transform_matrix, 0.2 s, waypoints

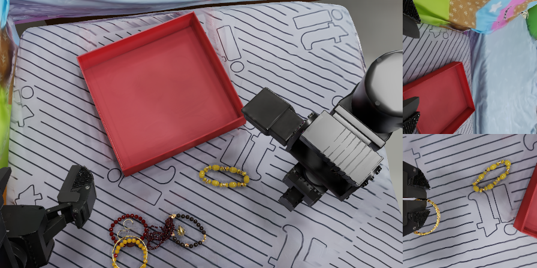R 294 -144 82, 1 1 -100, 57 -82 -1, 3. L 367 220 234, 78 -13 -61, -15 -99 2, 82. Camera 160 40 869, 31 -6 -95, -18 -98 0
right matrix: 0.819 0.574 0.008 0.294 0.573 -0.819 0.013 -0.144 0.014 -0.006 -1.000 0.082; gripper: 0.003
left matrix: 0.602 -0.152 0.784 0.367 -0.075 -0.988 -0.134 0.220 0.795 0.022 -0.607 0.234; gripper: 0.082

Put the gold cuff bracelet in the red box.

right matrix: 0.819 0.572 0.044 0.346 0.572 -0.820 0.020 -0.111 0.047 0.009 -0.999 0.091; gripper: 0.000
